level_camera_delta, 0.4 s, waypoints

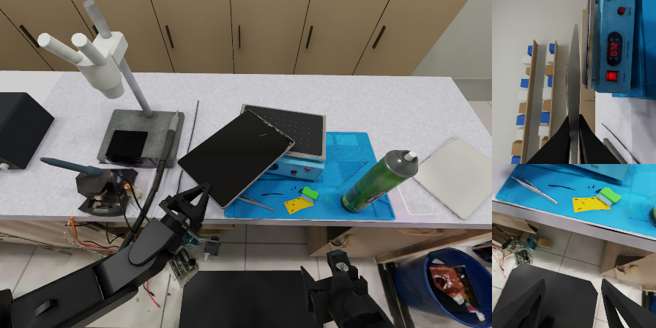R 154 518 44, -17 71 68, 97 -1 25, 60. L -87 443 196, 56 1 83, 3 100 -3, 8. Base. Camera 587, 0 86 50, 100 0 0

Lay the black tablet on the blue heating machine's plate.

R500500500500500500501 L509502566501545501492 B500500500
